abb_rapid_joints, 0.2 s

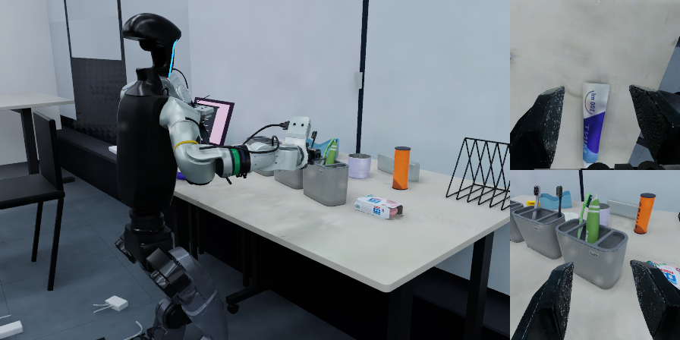R joints 21 -63 -32 -7 63 12 40, 276 -286 174, 88 46 -15, 46 -89 -2, 44. L joints -52 88 -18 -46 -86 77 -17, 205 132 137, 26 -35 -90, -91 -41 -10, 49. Camera -510 -1138 450, 56 78 -27, 81 -59 -1
T_ROB_R: MoveAbsJ [21.3,-62.7,-31.6,-6.9,63.2,11.7,40.4], vmax, fine, tool0;
T_ROB_R: g_MoveTo 44.5;
T_ROB_L: MoveAbsJ [-51.9,88.5,-18.0,-45.8,-85.9,76.9,-17.2], vmax, fine, tool0;
T_ROB_L: g_MoveTo 49.5;

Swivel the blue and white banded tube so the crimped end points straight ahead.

T_ROB_R: g_MoveTo 45.0;
T_ROB_L: MoveAbsJ [-48.7,89.6,-23.0,-47.9,-77.3,74.6,-24.2], vmax, fine, tool0;
T_ROB_L: g_MoveTo 50.3;
